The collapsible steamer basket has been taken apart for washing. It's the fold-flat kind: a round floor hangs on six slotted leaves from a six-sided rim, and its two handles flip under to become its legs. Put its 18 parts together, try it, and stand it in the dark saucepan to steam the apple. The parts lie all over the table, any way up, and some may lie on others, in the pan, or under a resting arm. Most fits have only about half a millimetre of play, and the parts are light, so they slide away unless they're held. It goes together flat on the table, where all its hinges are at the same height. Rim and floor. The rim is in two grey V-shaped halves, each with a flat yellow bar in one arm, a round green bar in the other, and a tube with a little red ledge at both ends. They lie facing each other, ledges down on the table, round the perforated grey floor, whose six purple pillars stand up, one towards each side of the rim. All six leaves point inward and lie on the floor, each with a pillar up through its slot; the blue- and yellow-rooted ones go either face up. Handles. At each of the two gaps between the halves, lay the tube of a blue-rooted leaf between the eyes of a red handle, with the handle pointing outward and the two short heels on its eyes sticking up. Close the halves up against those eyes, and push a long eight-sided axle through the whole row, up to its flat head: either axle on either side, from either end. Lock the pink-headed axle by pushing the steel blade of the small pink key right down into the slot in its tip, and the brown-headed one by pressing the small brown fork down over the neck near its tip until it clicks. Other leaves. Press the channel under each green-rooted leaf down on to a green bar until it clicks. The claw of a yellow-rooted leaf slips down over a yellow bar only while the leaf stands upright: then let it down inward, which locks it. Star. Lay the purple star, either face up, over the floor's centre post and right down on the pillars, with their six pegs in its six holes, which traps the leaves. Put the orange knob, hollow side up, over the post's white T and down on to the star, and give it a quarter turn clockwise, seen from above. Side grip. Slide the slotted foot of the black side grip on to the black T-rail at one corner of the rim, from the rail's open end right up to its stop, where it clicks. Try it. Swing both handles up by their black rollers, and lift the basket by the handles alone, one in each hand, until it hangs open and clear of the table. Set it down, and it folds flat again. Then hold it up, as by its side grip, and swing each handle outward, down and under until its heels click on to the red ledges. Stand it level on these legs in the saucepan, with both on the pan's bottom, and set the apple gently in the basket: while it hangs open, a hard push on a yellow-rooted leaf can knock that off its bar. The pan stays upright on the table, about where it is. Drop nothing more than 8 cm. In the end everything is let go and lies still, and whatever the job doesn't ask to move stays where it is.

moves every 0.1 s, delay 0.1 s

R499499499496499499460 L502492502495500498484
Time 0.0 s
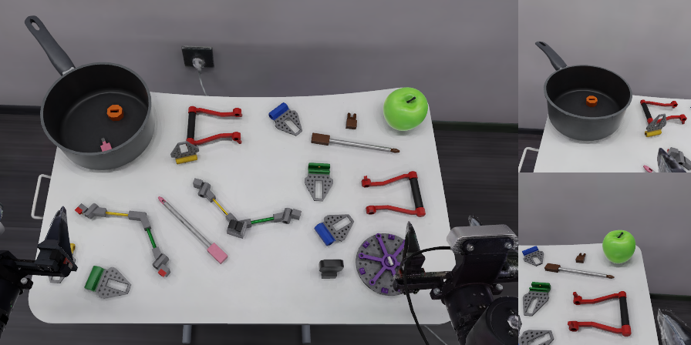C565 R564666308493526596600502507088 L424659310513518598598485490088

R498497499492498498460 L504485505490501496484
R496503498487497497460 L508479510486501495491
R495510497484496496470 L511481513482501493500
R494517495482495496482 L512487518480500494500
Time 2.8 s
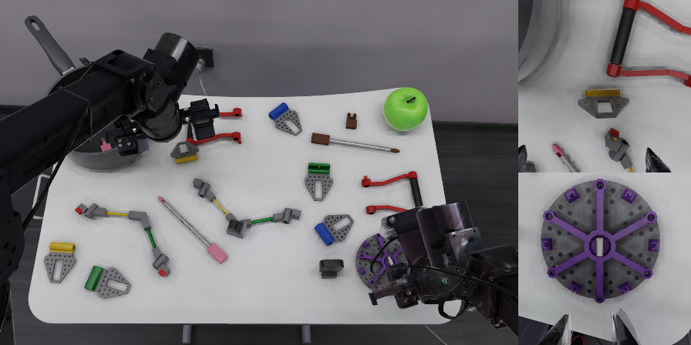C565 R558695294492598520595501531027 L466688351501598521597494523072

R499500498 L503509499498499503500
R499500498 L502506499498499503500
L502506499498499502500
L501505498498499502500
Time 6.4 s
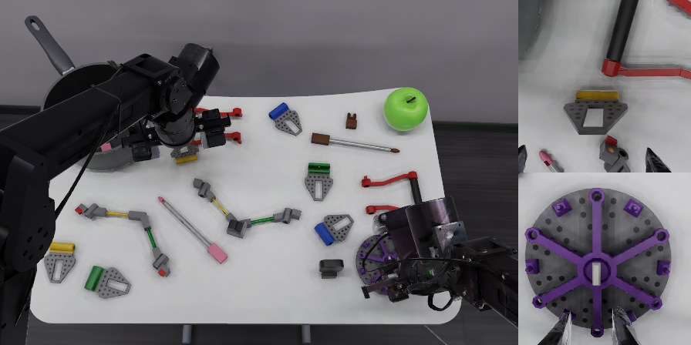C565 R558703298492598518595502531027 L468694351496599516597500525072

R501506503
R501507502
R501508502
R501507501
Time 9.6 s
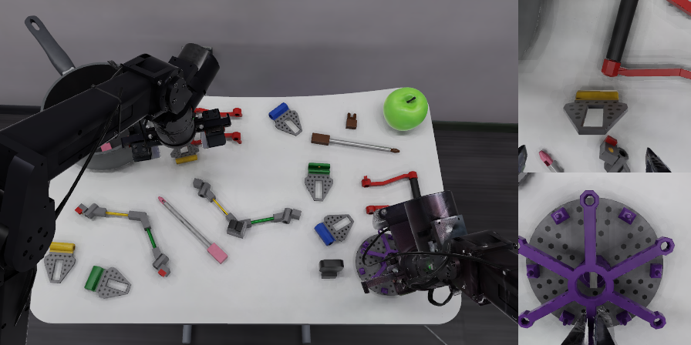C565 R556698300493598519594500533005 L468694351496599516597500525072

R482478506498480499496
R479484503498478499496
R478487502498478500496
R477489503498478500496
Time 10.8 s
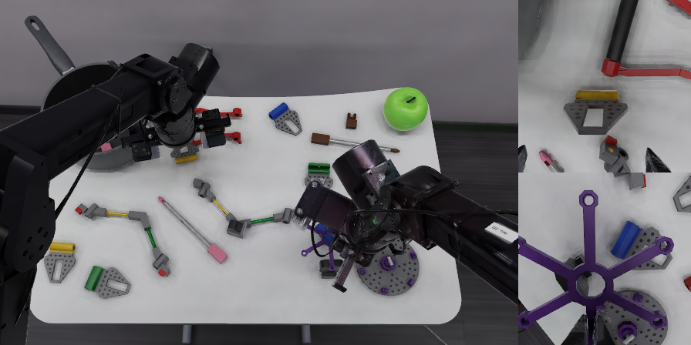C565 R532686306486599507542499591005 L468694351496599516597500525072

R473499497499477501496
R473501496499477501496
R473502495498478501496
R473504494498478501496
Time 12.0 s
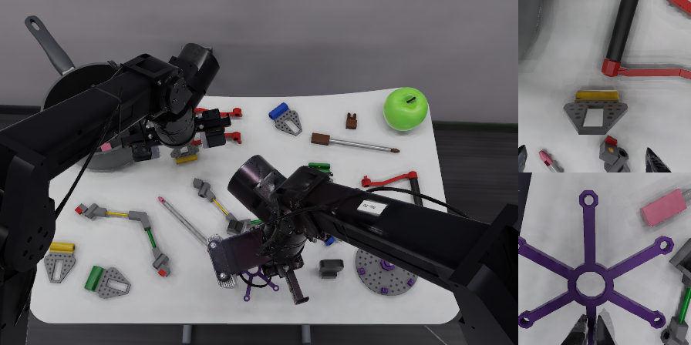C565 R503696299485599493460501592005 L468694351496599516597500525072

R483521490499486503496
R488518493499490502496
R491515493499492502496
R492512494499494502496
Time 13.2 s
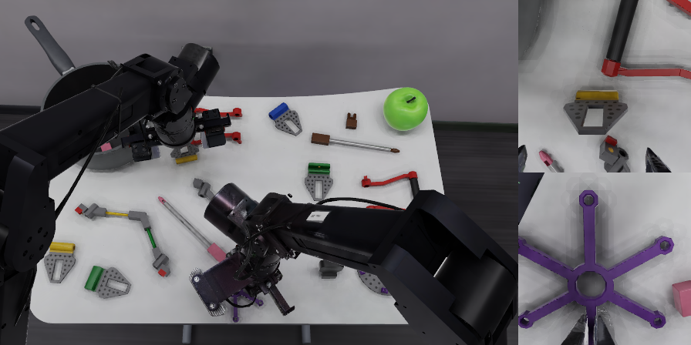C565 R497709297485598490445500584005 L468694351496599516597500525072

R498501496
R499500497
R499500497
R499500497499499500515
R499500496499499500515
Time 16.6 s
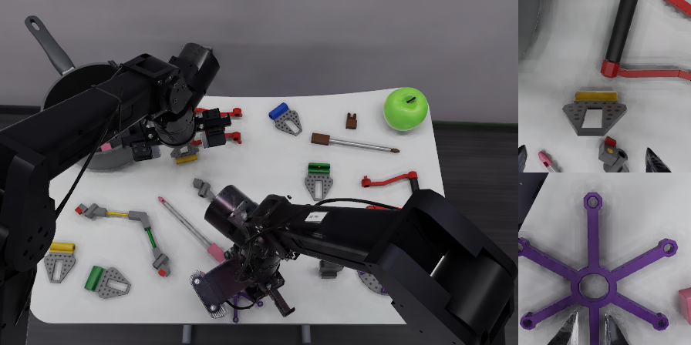C565 R497710296485598489445501583018 L468695352497599517597499525072

L499516508
L499513505
L498512504
L499512503
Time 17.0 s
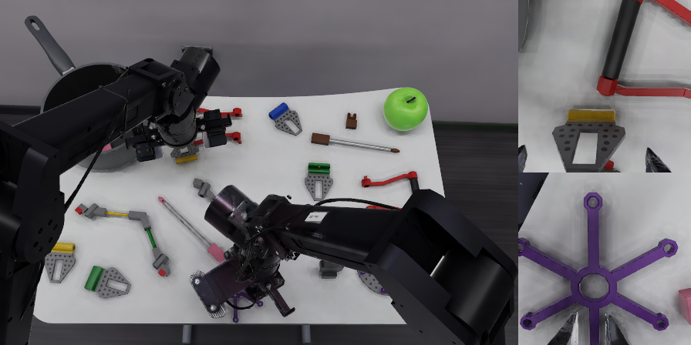C565 R497710296485598489445501583018 L468699354497598518597498526072

L498513501
L498510500
L498510501
L498511501
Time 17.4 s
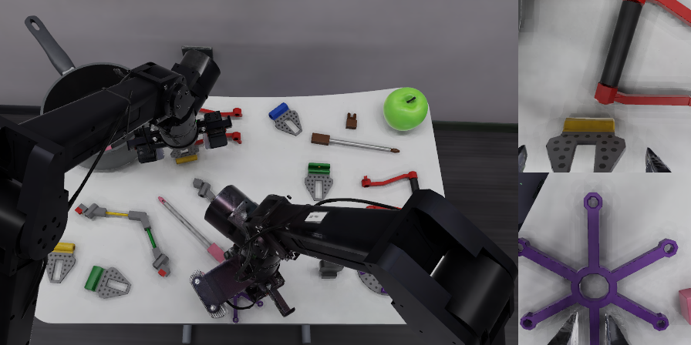C565 R497710296485598489445501583018 L468702355497598518597498526072

L498511500
L498508500
L499505500
L498505500
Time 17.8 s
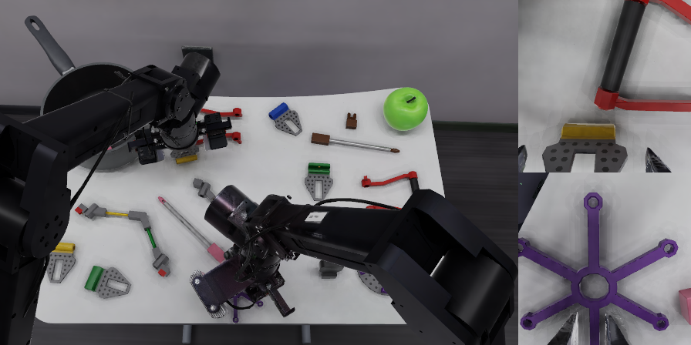C565 R497710296485598489445501583018 L468703355497598517596499526072

L499504500
L499504500500500500460
L499504500500500500460
L499504499500500500460
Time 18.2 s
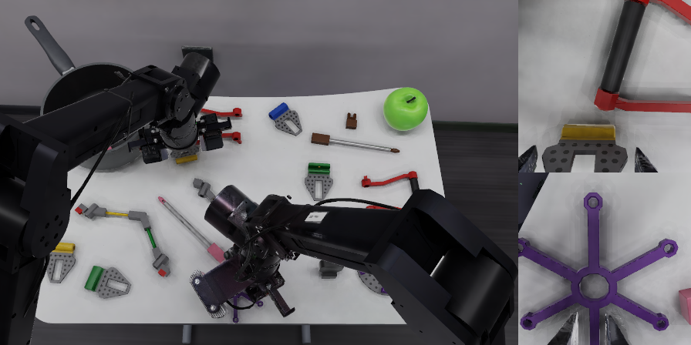C565 R497710296485598489445501583018 L468703355497598518596498526052

L498504499499500501460
L499504500499500501460
L498504499499500501460
L498504499
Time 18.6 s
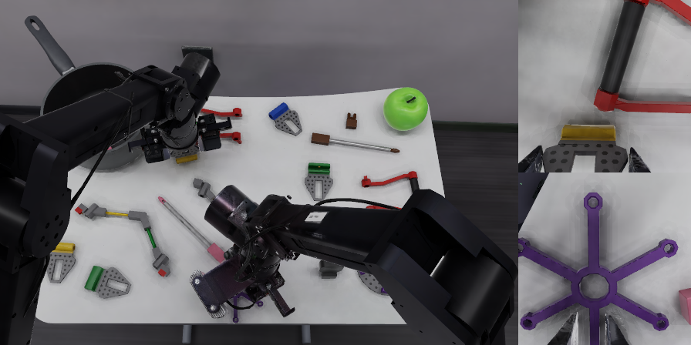C565 R497710296485598489445501583018 L468703355497598518596498526052

L498504499
L498504499
L498504499
L498504499
L498503499
L499503499
L499503499
L498503499
L498503499
L499503499
L499503499
L498503499
L498503499
L499503499
L499503499
L499503499
L498503499
L498503499
L499503499
L499503499
L499503499
L499503499
L499503499
L499503499
R501493501 L499495499
R502486501 L498488499
R505479504500505500500 L497474500
R507477507500510500500 L498461502501501499490
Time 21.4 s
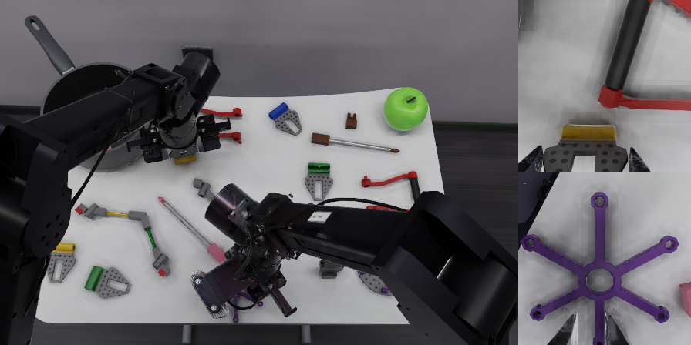C565 R498706296485598489445501583018 L467702354495599515596501526052

R510481508500513499526 L492455501501505499490
R512486508500515499526 L486458497500507499490
R513489508500515498515 L484462493499509499490
R509493506501510498500 L490474495500506499490
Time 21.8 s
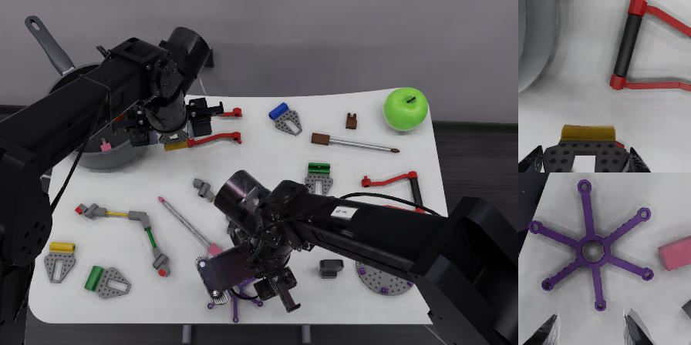C565 R501699298484598491459502591043 L463687354496599516598501520052

R510494506501511498500 L486479492500509499490
R513493506501513498500 L478481488500513499490
R515492508501515498500 L474479488500514499490
R516492508501516498500 L472488487501516499490
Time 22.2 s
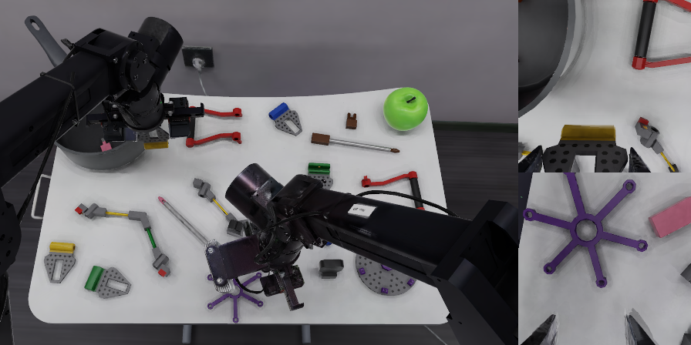C565 R505697300484598493473502596043 L454680350498599516600501508052

R516493508501517498500 L473499483501518498490
R514494507501515498500 L479503485501516498490
R513495507502514498500 L484509490503514498490
R514495506501514498500 L485518490503513498490
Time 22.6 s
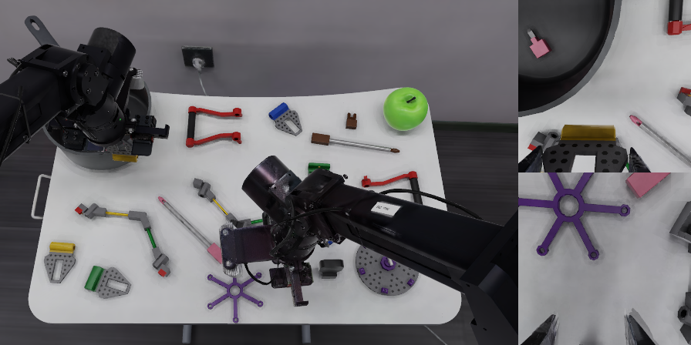C565 R510695301484599496490502599043 L444682343500599515599501490052

R515495507501515498500 L485523488503513498490
R510497505501511499500 L492512495503509498490
R510497505502510499500 L497514498504506498490
R511496505502512499500 L499523497504505497490
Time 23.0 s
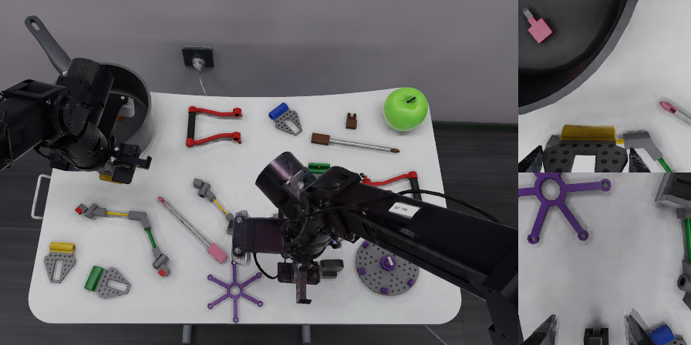C565 R514693302485599498504503600043 L439691338502599516598501479052

R513495507502515498500 L497532493502505497490
R509497506501511498500 L499520499503503498490
R513497506501513499500 L502515503503502498490
R518496506502518499500 L503516505502501498490
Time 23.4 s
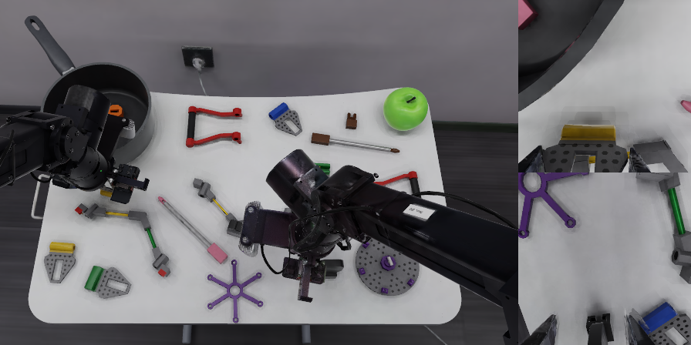C565 R517692303486599500519503598043 L438700335503599517597501476052

R521495507502522498500 L503512503
R520495507502523498500 L503504502
R521496506502523499500 L504500502
R522497505502523499500 L504500502
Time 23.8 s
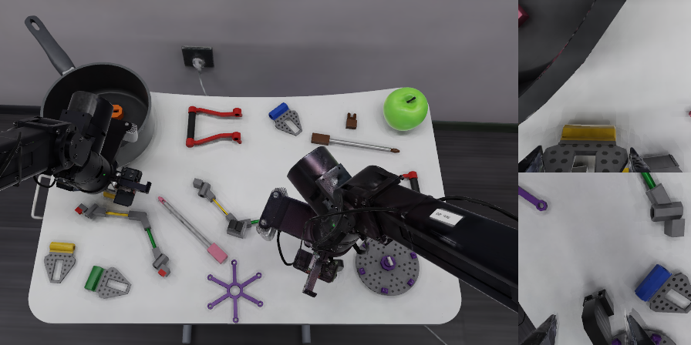C565 R525690305487599505544501590043 L438703336503599516597501475052

R521497505502522499500 L503500502
R520497505502522499500 L503500502
R520498504502523499500 L503500501
R521499504503523499500 L503500501
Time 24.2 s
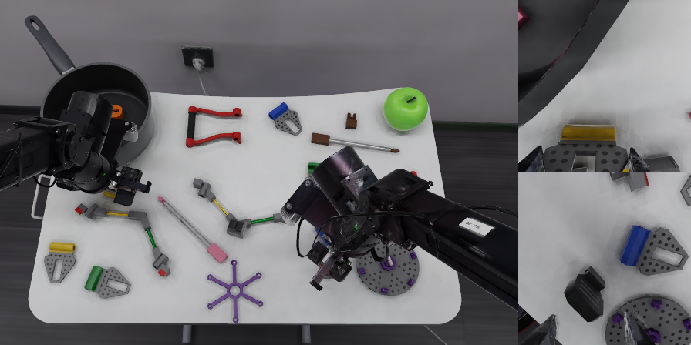C565 R532689305490599508567501575043 L438703336503599517597501475052

R521499504503523499500 L503500501
R520499504503523499500 L503500501
R520500504503523500500 L503500501
R520500503503523500500 L503500501
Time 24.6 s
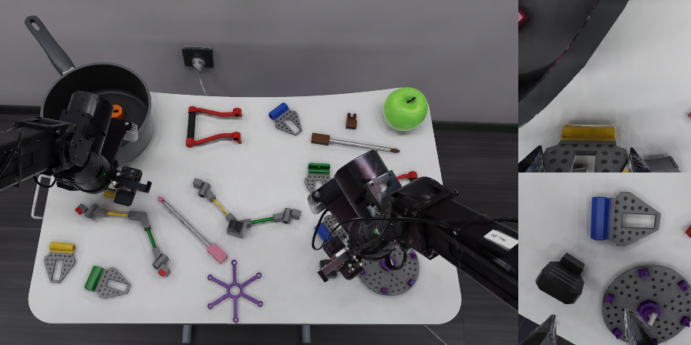C565 R539689305493599512584500554043 L438703336504598517597501475052

R520501503503523499500 L502500500
R520502502503523499500
R520503501504523500500
R520503501504523500500
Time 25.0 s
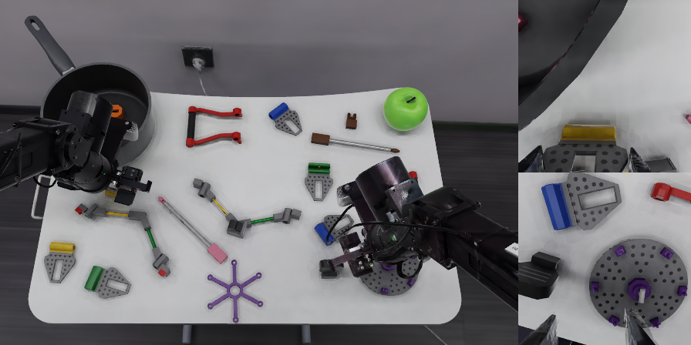C565 R546690303495599515596500529043 L438704336505598518597500475052

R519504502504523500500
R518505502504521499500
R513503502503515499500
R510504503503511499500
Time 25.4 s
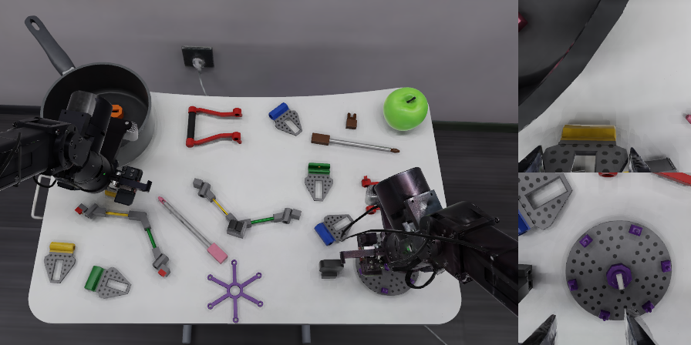C565 R551692302498599517600501505043 L438704336505598518597500475052

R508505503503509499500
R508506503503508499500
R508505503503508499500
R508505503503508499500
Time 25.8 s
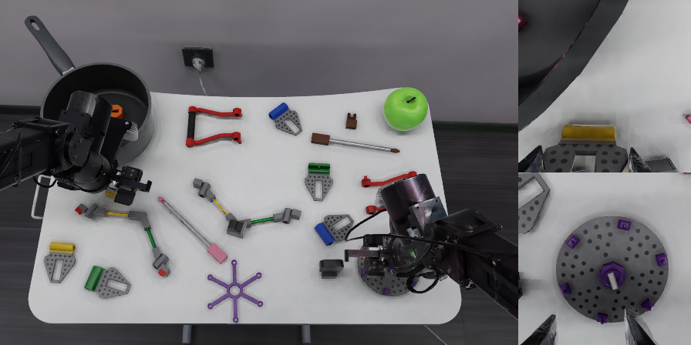C565 R553695302499598518600501497043 L438704336505598518597500475052

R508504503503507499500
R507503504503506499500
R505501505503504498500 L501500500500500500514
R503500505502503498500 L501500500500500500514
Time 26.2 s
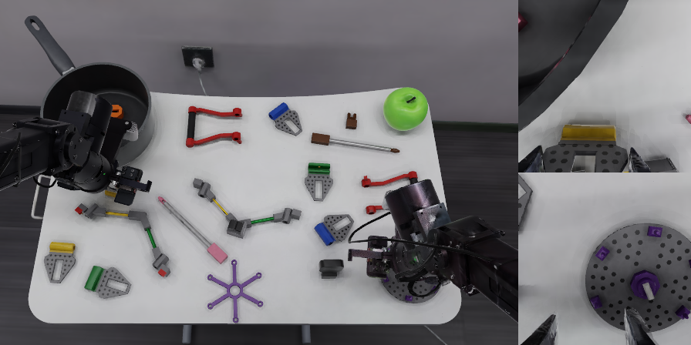C565 R555696301500598519600502491043 L438704336505598518597500475053

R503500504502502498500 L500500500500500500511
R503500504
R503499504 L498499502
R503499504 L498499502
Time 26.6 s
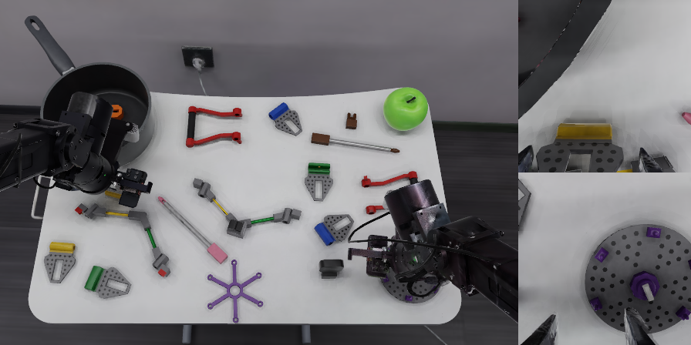C565 R555696301500598519600502490043 L439704336506598517597499475064

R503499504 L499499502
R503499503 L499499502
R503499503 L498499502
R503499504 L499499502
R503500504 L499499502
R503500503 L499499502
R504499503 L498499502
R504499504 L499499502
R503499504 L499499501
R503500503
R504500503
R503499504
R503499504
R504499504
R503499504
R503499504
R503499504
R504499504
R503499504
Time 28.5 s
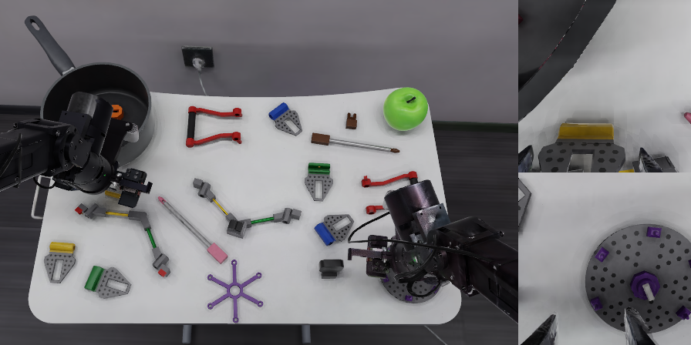C565 R555696302500598520599502490043 L438704336505598517597499475064

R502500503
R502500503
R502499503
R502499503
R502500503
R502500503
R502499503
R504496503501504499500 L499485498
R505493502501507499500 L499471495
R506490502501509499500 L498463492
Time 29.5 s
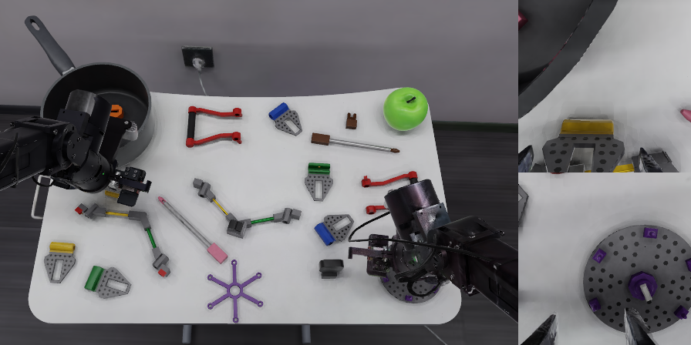C565 R555695302501598520599502487043 L438698336505598519597499475064

R505493501500507499500 L498478492
R508495500500511499500 L506489494496496499500
R511495499500517499500 L514494498496491498500
R513496499500521499500 L523495500495485497500
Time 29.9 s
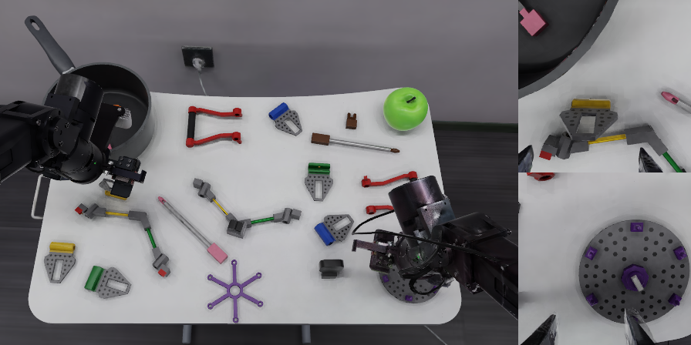C565 R557693301504598519597502474043 L440690336506598518598498478064

R513497499501523498500 L528499500493481497500
R512499499501523498500 L530501498492479497460
R513501499501523498500 L529503497493478497460
R513507499501522498500 L529504496493478498472
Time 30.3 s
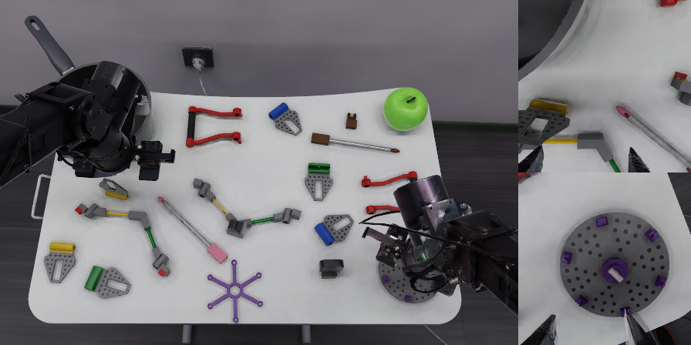C565 R561693300509598517586501449043 L452689337507599514600493502032

R513512498501522498500 L530505495493478499491
R509509499501514499500 L530505494493478499500
R505503502502507499500 L529506492493478500500
R503500503502503498500 L529508491494478500500
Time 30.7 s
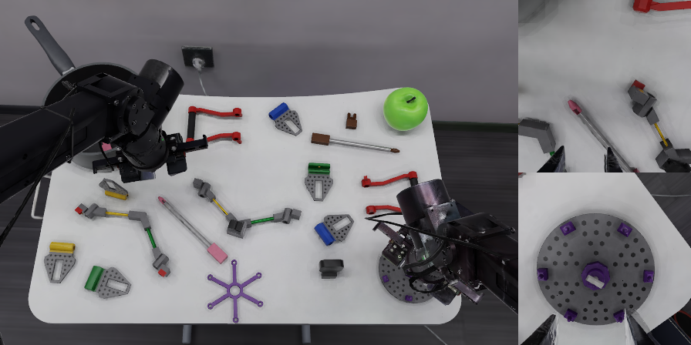C565 R563696300512598515575501434043 L465690337506599509596492528024

R503500502 L530509490494478501500
R503500502 L528509490494479501500
R503500502 L523509490495481502500
R503500502 L516508490495484502500
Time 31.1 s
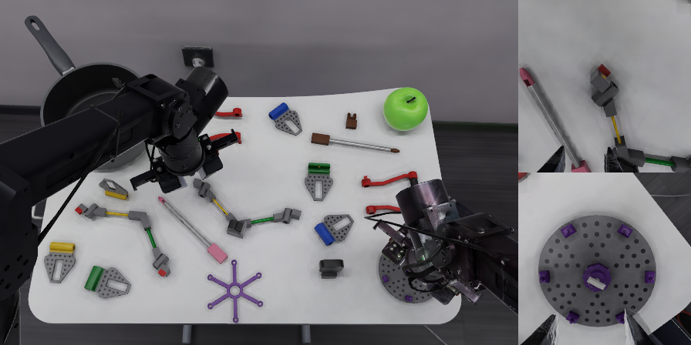C565 R563696300512598515575501434043 L476692334505600505586494550024

R503500502 L512509491496488502500
R503500502 L509509493497490502500
R502500501 L507509493498492502500
L505508494498494502500
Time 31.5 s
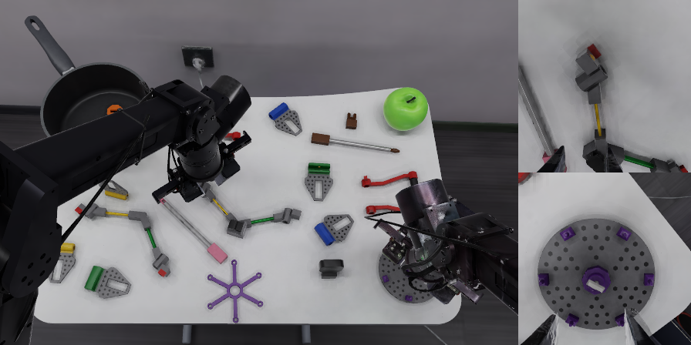C565 R564696300514598516574500433043 L481694332503600503579496561024

L504507496498495502500
L504507496498495502500
L504507495498495502500
L504507494498496502500
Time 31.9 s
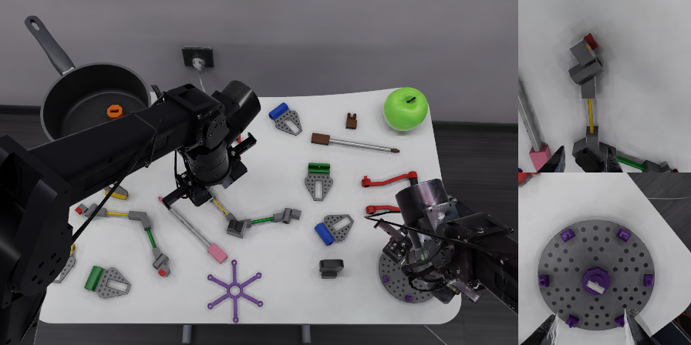C565 R564696300514598516574500433043 L484696332503600502576497565024

L501506496498497502500
L499504497
L497503497
L497503497
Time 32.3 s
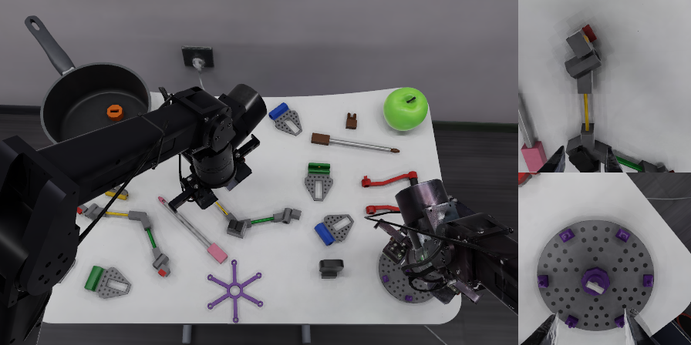C565 R564696300514598516574500433043 L485697331503600502574497567024

L497503497
L497503497
L497504497
L497503497
L498503498
L498503498
L498503498
L498502498
L498502498
L498502498
L498502499
L498502498
L498502499
L499502499
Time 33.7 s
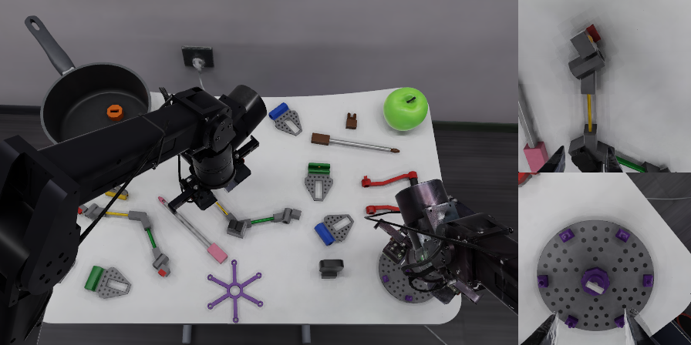C565 R564696300514598516574500433043 L484697331502600501574498567024

L499502499
L499502499
L499502499
L499502499
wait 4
L499510500
L499518500
L500520501
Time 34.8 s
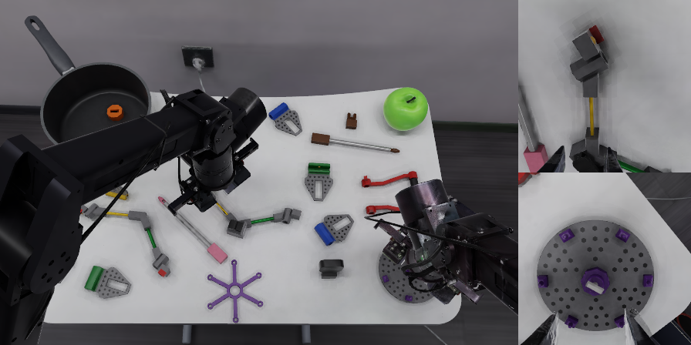C565 R564696300514598516574500433043 L484701330501600500574500567024

L501514503
L501511503
L500510502
L500509502
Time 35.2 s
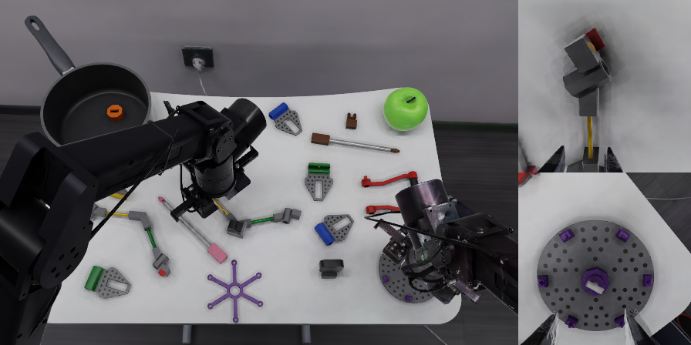C565 R564696300514598516574500433043 L484706330501600500574500567024

L500508502
L500506502
L500507502
L500507502
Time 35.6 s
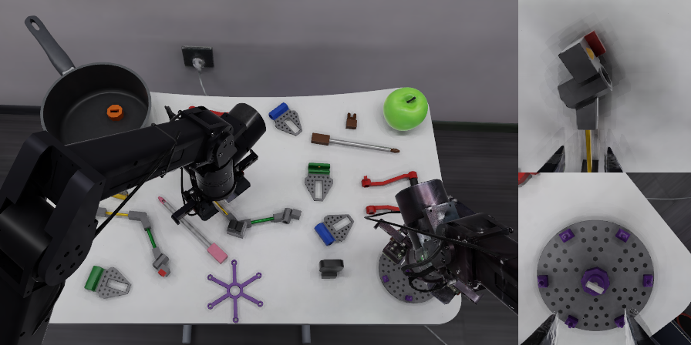C565 R564696300514598516574500433043 L484708330501600500574499568024

L500506501
L500503501
L500501502
hold
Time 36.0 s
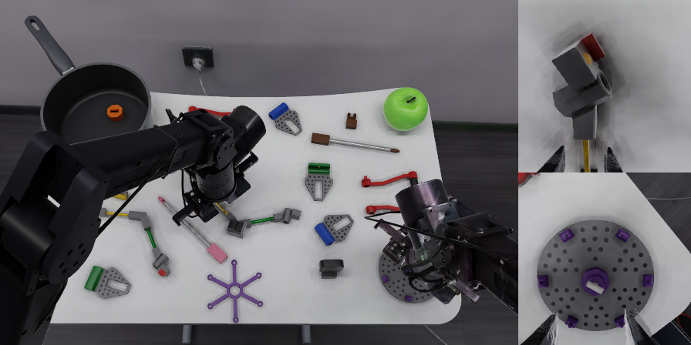C565 R564696300514598516574500433043 L484710330501600500574499568024

hold
L500500501501500500476
L500500501501500500476
L499500501500500500489
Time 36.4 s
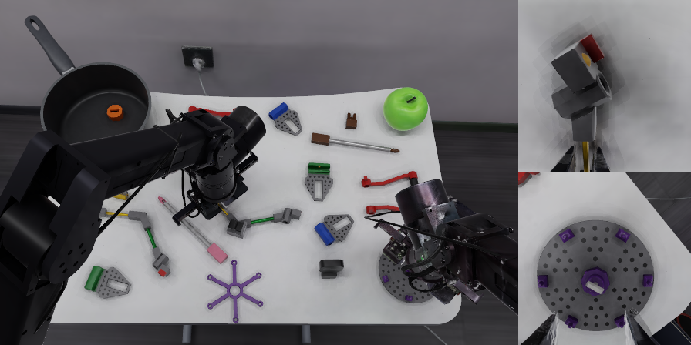C565 R564696300514598516574500433043 L484710330501600500574499568003

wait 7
L501498498
L501495497
L503495492500497500498
L504496487500496500498
L505496487501495500498
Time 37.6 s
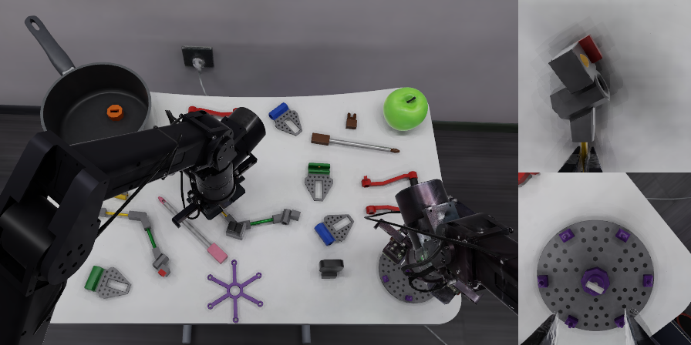C565 R564696300514598516574500433043 L484710328500600499572501569003

L505497491501496499498
L505497494501496499498
L504496495501497499498
L504498495501497499498
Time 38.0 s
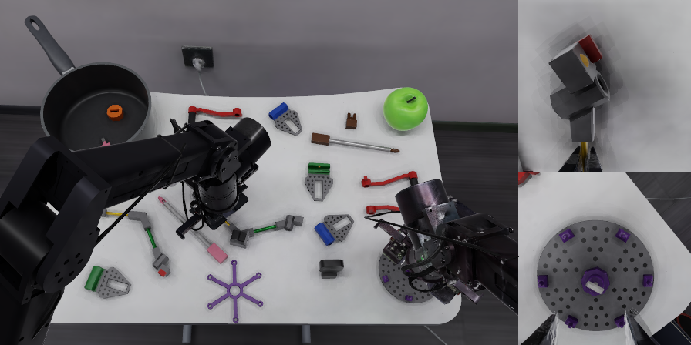C565 R564696300514598516574500433043 L485710325500600499569501572003

L504500495
L504501496501498499498
L503500497
L502500498
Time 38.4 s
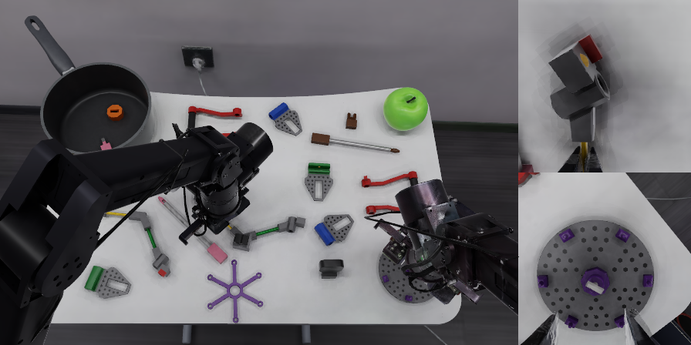C565 R564696300514598516574500433043 L486710324500600500567500574003

L501500498
L501499498
L501499498500499500514
L501500498500499500514
L501499498500500500510
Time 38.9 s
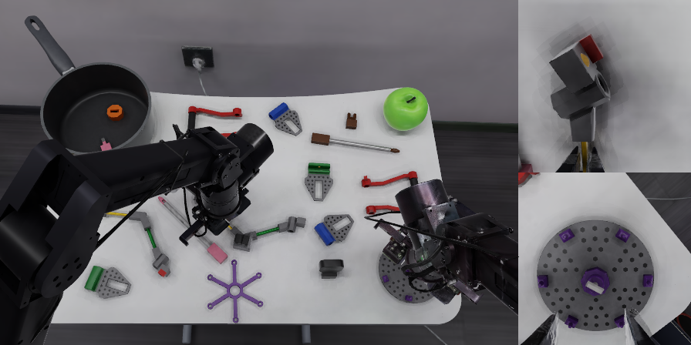C565 R564696300514598516574500433043 L486710323500600500567500575014

hold
hold
hold
hold
hold
